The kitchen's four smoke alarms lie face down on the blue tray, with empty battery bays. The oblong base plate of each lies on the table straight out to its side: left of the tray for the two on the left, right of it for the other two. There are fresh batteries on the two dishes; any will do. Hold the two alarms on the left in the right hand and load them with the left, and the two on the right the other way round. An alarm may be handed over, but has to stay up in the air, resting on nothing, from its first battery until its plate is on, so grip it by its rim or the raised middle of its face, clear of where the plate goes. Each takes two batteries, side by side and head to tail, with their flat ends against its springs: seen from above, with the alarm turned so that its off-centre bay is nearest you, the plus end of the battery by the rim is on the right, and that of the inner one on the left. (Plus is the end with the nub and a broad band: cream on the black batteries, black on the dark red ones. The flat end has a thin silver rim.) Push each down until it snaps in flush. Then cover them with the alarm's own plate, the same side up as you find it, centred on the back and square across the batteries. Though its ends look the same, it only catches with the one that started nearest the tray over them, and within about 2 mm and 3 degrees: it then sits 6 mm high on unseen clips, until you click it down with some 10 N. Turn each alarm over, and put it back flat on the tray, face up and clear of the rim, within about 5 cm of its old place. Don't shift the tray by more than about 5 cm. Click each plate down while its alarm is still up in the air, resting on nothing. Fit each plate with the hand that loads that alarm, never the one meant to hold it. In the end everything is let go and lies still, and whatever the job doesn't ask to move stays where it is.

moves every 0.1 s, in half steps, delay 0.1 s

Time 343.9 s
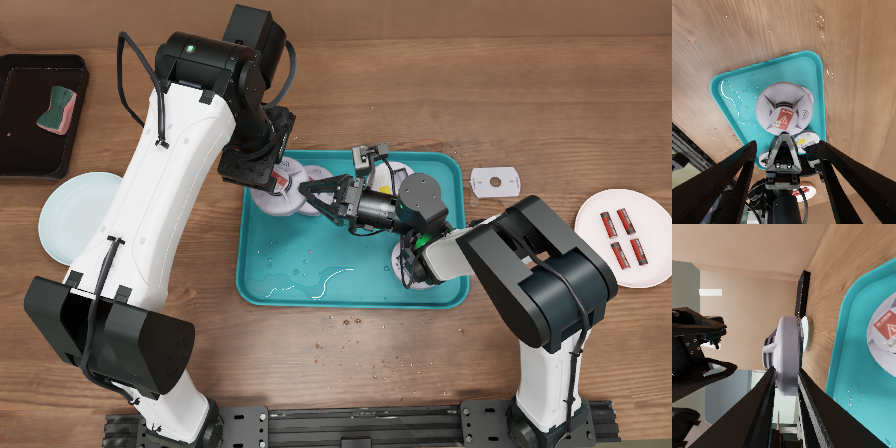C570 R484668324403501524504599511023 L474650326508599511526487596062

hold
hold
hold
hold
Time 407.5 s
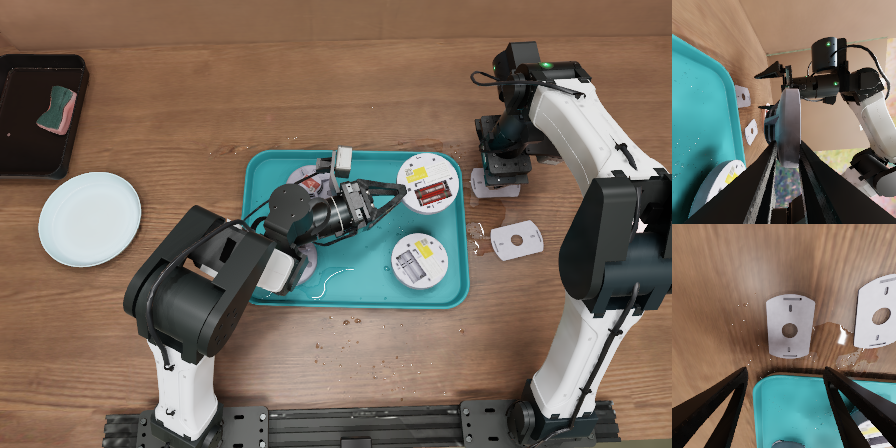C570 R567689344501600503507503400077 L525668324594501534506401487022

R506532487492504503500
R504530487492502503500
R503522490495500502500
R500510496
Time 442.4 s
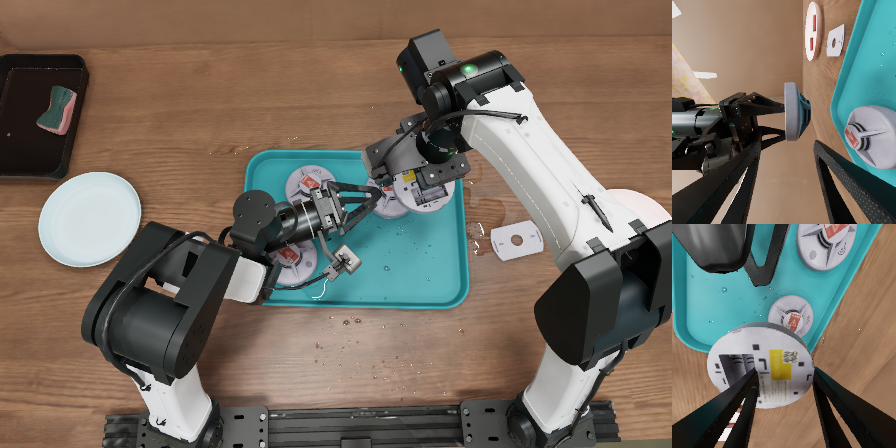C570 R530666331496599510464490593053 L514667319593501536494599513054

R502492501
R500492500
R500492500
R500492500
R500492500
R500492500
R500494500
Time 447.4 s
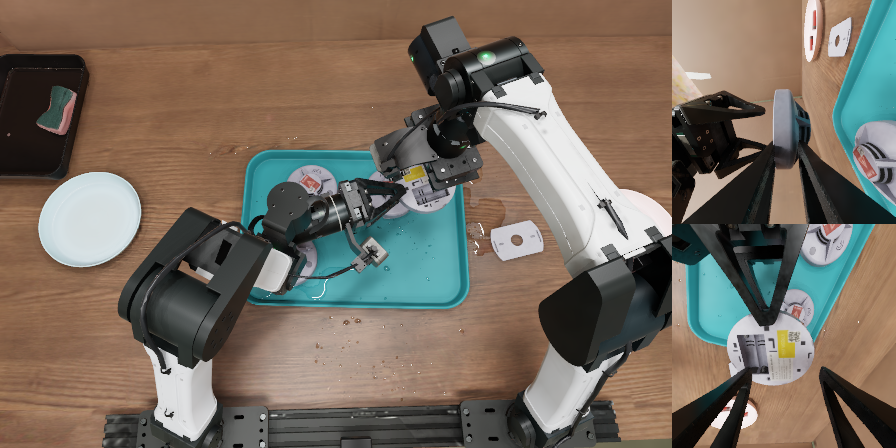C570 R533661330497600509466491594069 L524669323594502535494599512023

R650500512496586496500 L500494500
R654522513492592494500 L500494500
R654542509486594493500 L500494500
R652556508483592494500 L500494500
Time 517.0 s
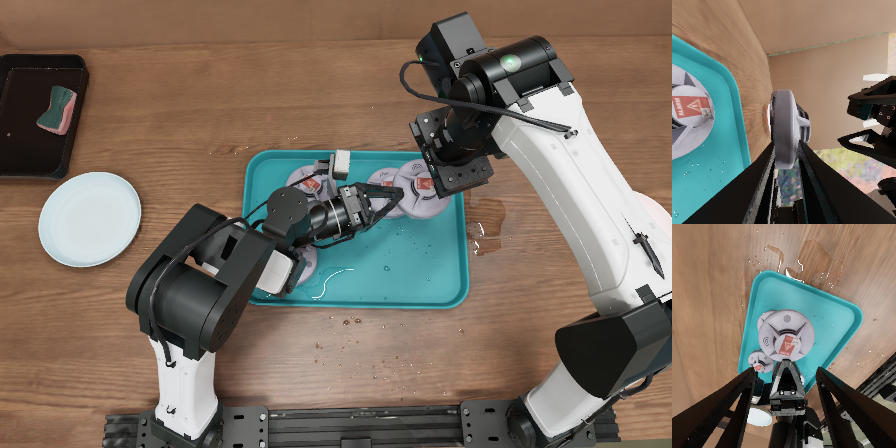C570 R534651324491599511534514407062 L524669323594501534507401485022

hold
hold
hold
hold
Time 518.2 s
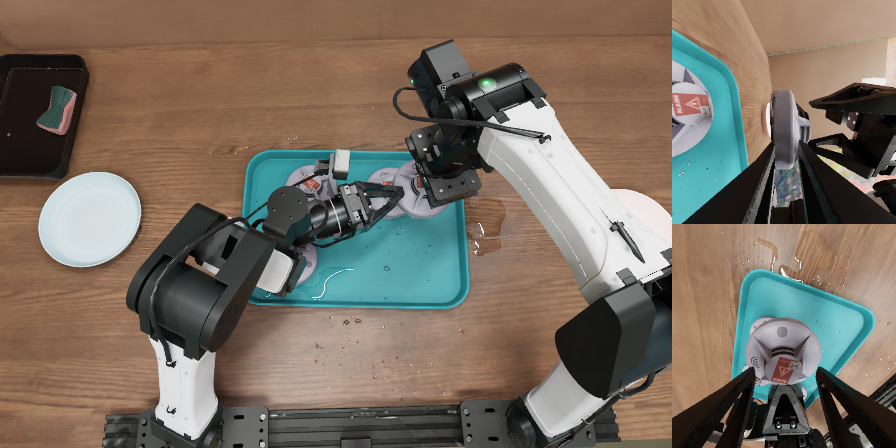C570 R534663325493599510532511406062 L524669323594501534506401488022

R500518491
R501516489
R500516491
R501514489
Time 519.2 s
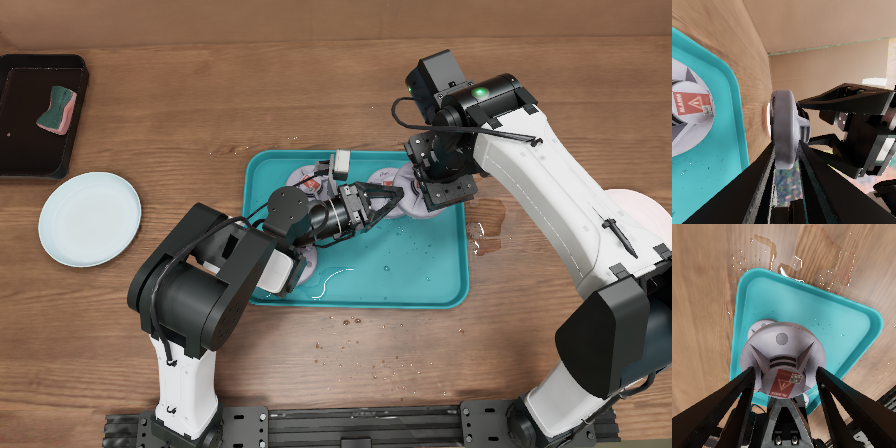C570 R534667325494599510531511406062 L524670323594501534506401488022

R496492500504500500460 L500496500
R495494497504500502460 L500494500
R495494497502500501460 L500494500
R496494496502500501460 L500494500
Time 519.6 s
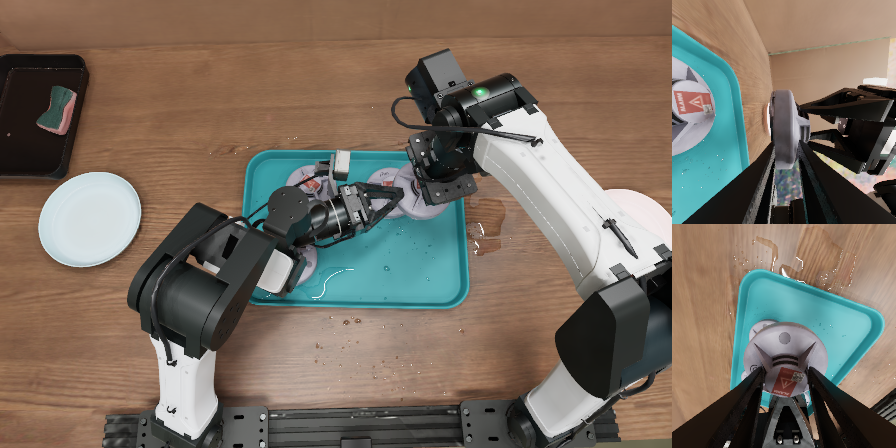C570 R534667326494599511531512406046 L524670323594502533506401488022

R495494497 L500496500
R495496497 L500496500
R496498498
R496498498
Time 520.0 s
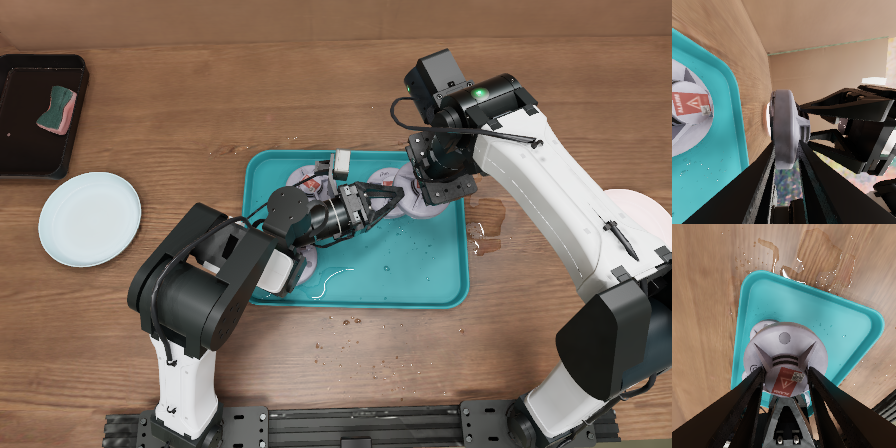C570 R534666326495599512531513406046 L524670323594501533506401488022

R496498498
R496498498
R496498498
R496498498
R496498498
hold
L500498500500500500528
L500498500502500501528
L500498500500500500521
R506498501 L499506497
R510498503 L499508497
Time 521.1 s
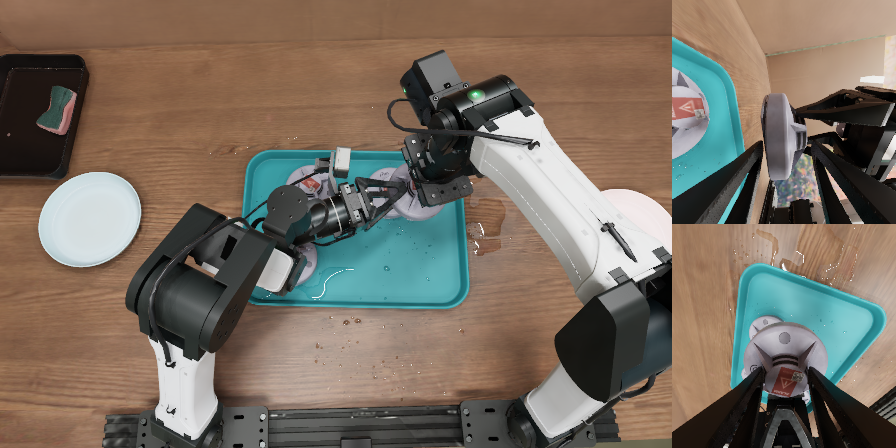C570 R533666325493599511531513406046 L524668324594500533505401485049

R510498503 L499508497
R508500502 L482506496497498501500
R506500501 L465502494
R506502501 L429496481497498501506
R505502503 L397490469497498501506
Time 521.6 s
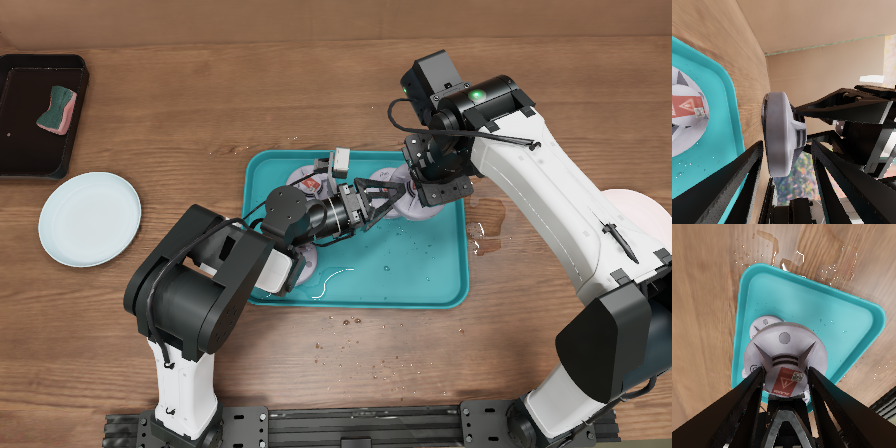C570 R533666325493599511531513406046 L524668323594500533505401485049

R503506481496496498490 L374474462
R500508460493494496490 L369462453495504502500
R502520414487488491490 L374456440495506502500
R502532378482482487490 L381458428495508502500
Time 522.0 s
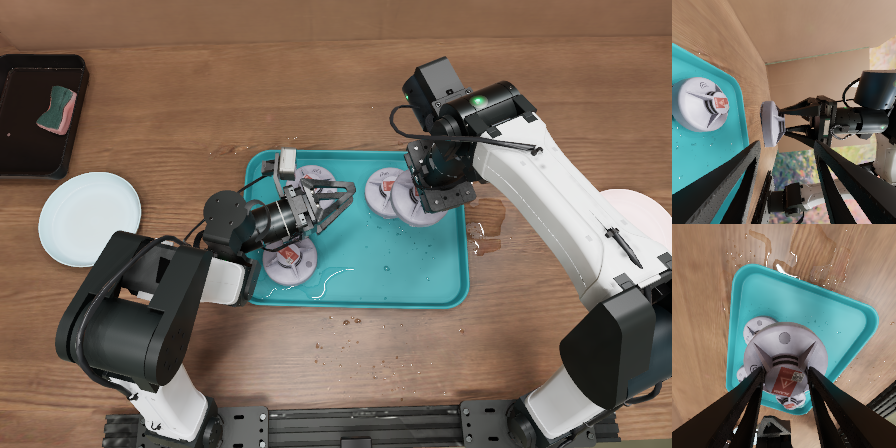C570 R534667321494599509532510406046 L501660320593500538506401485054

R499568388485482486490 L414476431496510500500
R500598420488486488490 L441488438497512501500
R505618458494494490490 L473510455493512501500
R511618474493498492490 L488514470491508500500
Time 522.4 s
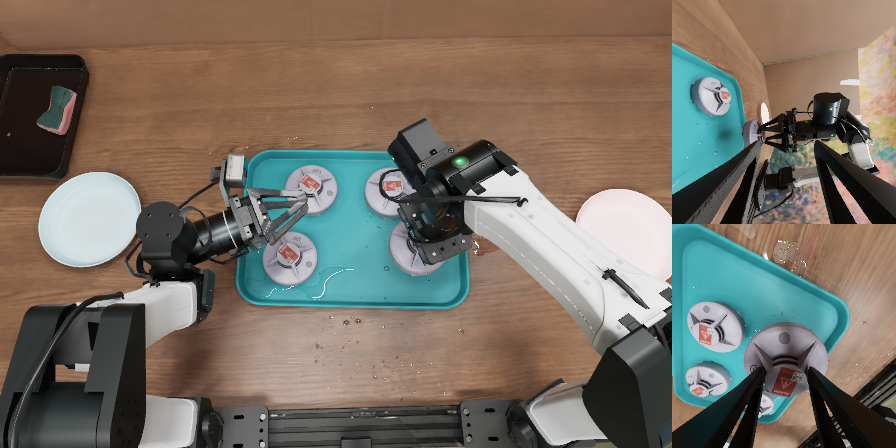C570 R533678305497600502541503409046 L487652312593499536506402484054

R510586485495500493490 L495518479491504500500
R509564487493500492490 L494520486491500500500
R507544490493500492490 L492520489494500499500
R505536494493500492490 L493520492492498498500
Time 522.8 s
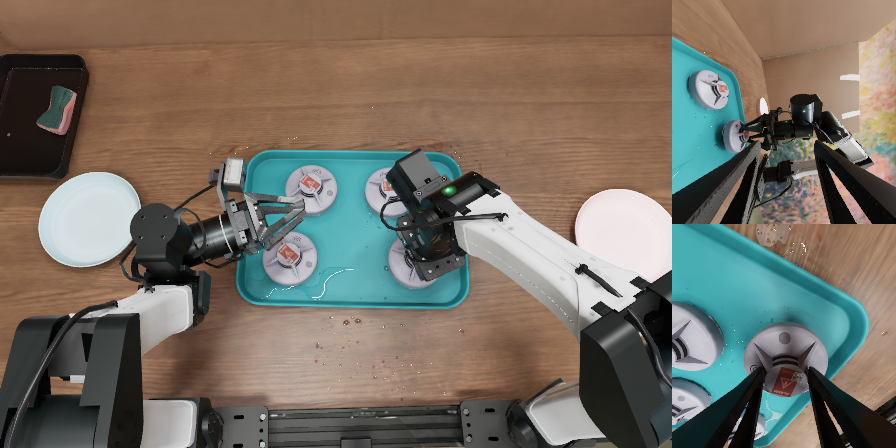C570 R534689303497600503542504409046 L487652310594500533505402484054

R505530494493500492490 L494518495492498498500
R505526494493500492490 L496518498491500500500
R505524494493500492490 L497512501494500499500
R505524494493500492490 L499506502
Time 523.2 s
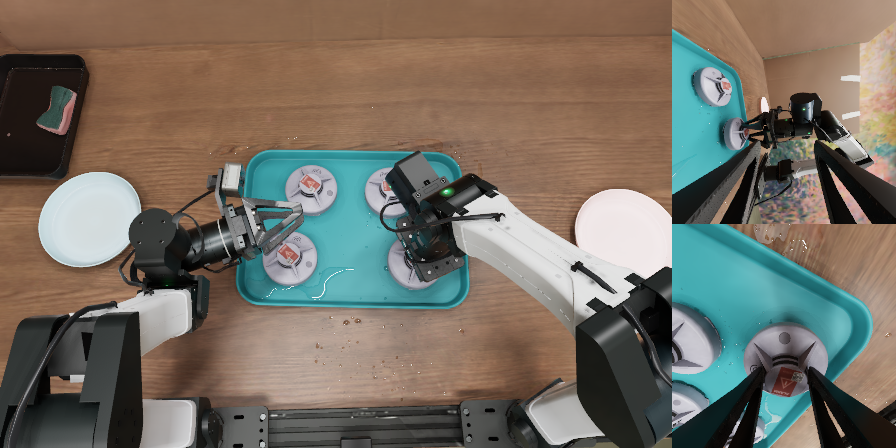C570 R534690303497600502542503409046 L486654309594500534505401486054

R505510494493500492525
R503488495496500494525
R500482500499500497521
R494482508
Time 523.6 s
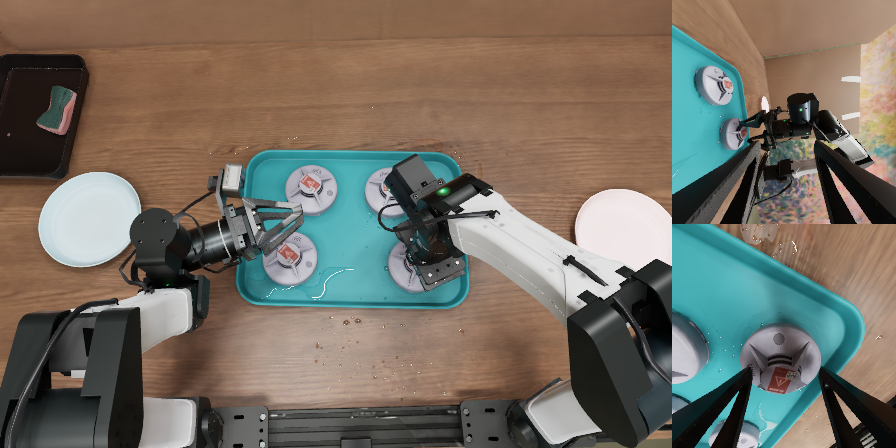C570 R535692301501600498542498409069 L486654309594500534505401486054

R493484510
R493486510
R493486510
R493486510
R495488506
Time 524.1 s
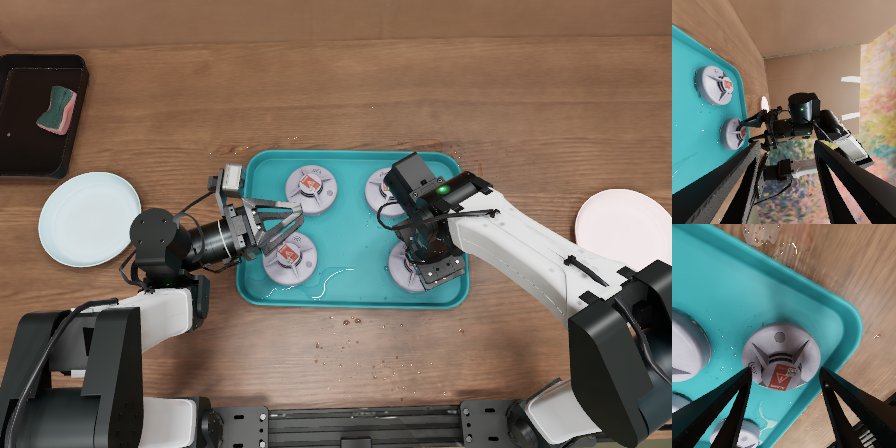C570 R535691302501600499542498409069 L486654309594500534505401487054

R496492503
R497494501
R499496502
hold
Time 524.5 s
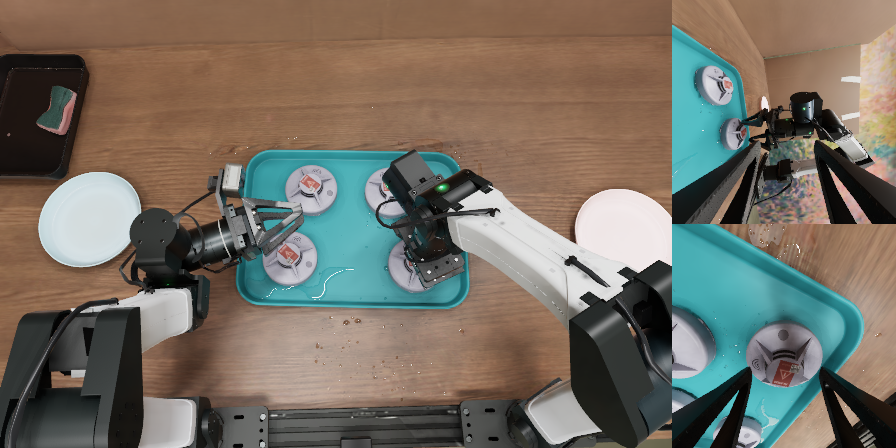C570 R534690302500600500542499409069 L486654309594500534505401487054

hold
R499486502
R499476502
R497450501
R496428498
R495404482
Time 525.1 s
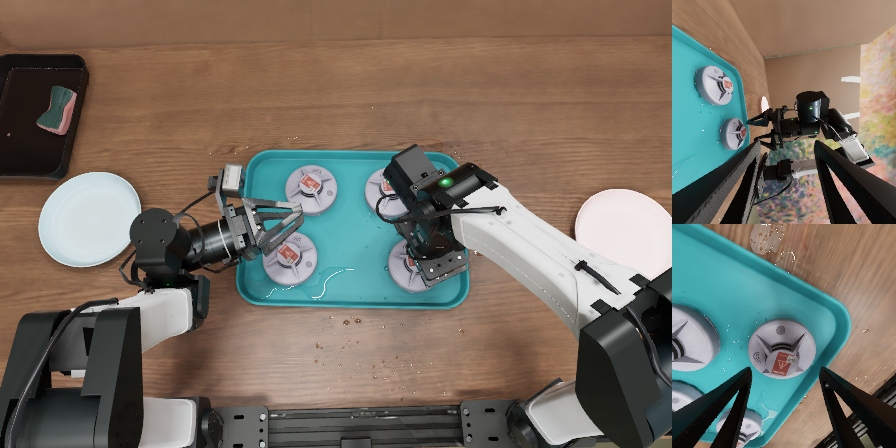C570 R535685301501600498542498409069 L486654309594500534505401487054

R494392466
R494414466
R496440476504502504500
R499476488
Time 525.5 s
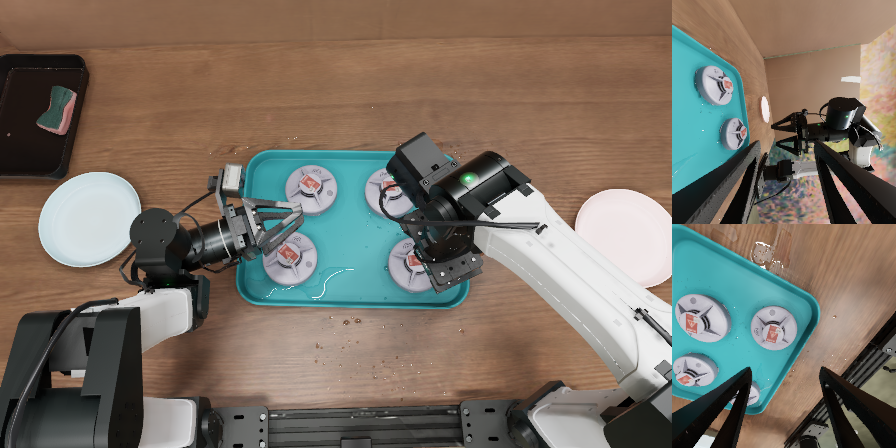C570 R534667296500600500543500410069 L486654309594500534505401487054

R498494495
hold
R498504499
R498504499
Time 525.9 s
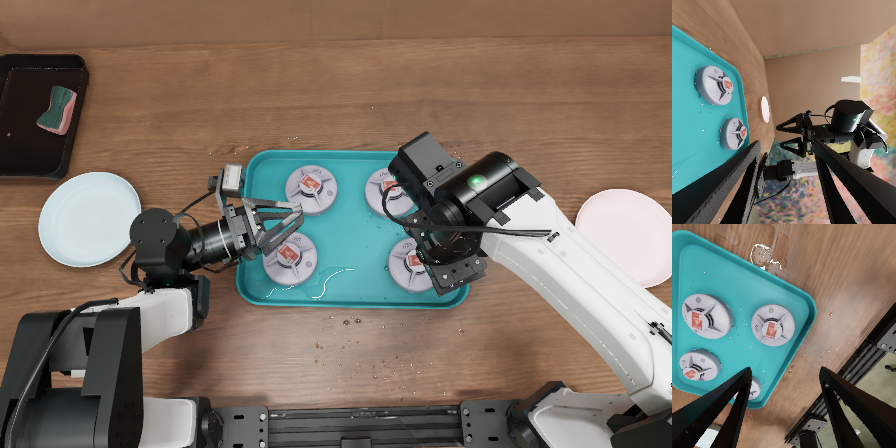C570 R534665295500600501542501409069 L486654309594500534505401487054

R498504499
R498504499
R498504499
R498504499
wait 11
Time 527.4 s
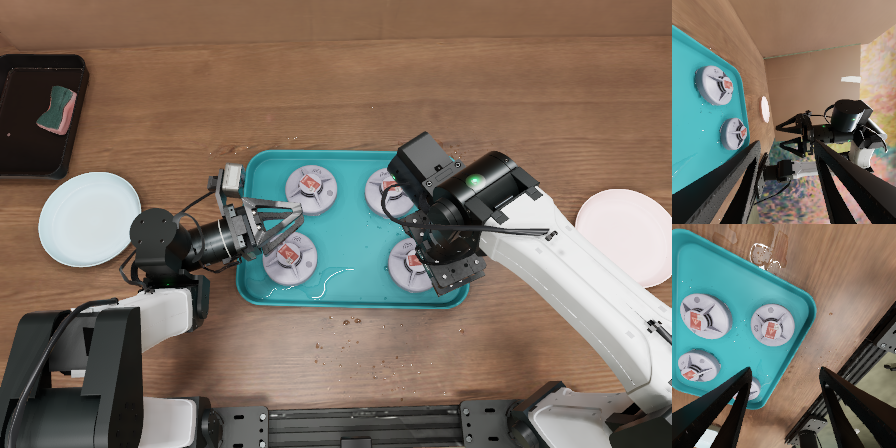C570 R534665295500600500542500409069 L486654309594500534505401487054

hold
hold
hold
hold
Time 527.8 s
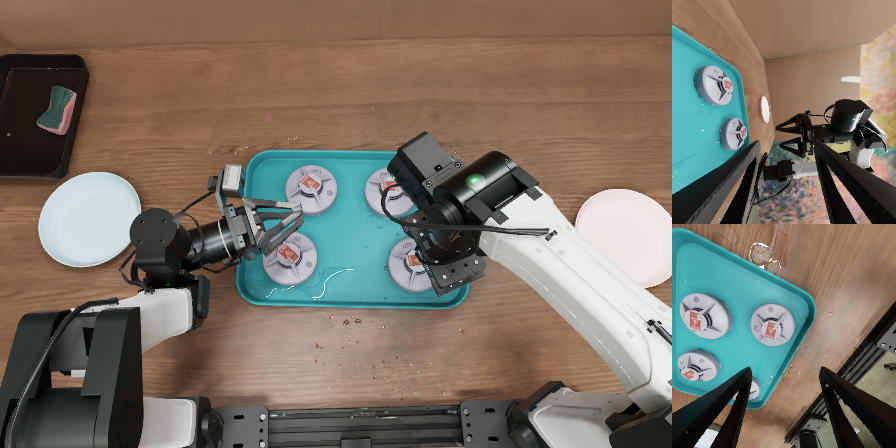C570 R534665295500600500542500409069 L486654309594500534505401487054

hold
hold
hold
hold
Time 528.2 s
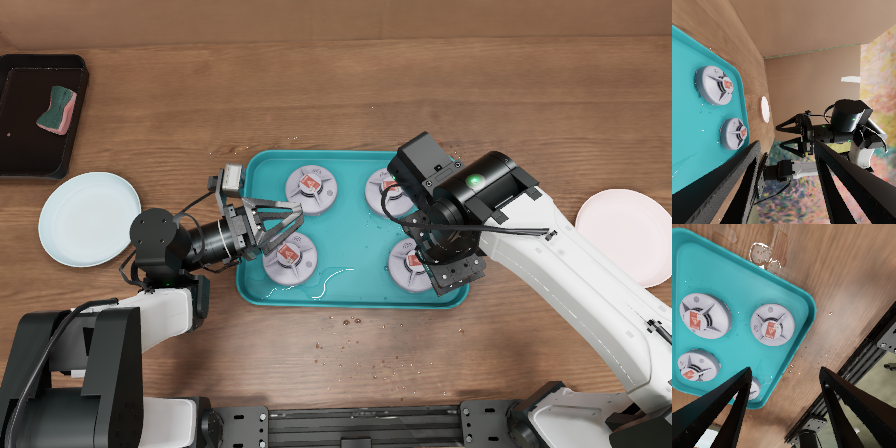C570 R534665295500600500542500409069 L486654309594500534505401487054

hold
hold
hold
hold
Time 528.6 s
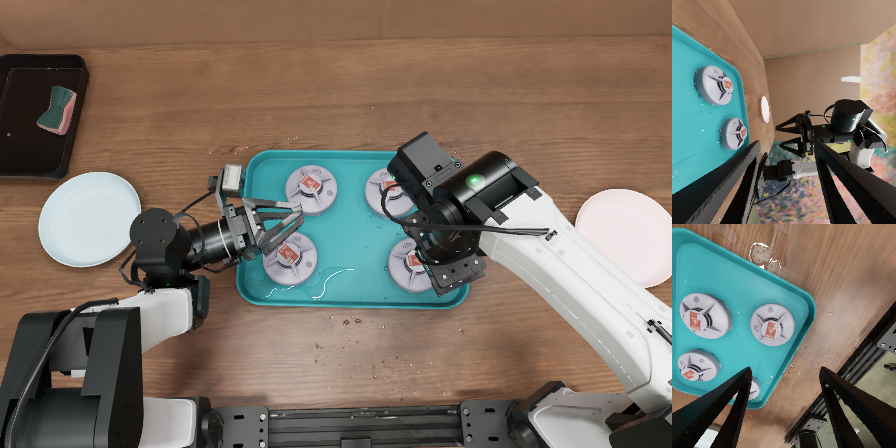C570 R534665295500600500542500409069 L486654309594500534505401487054

done
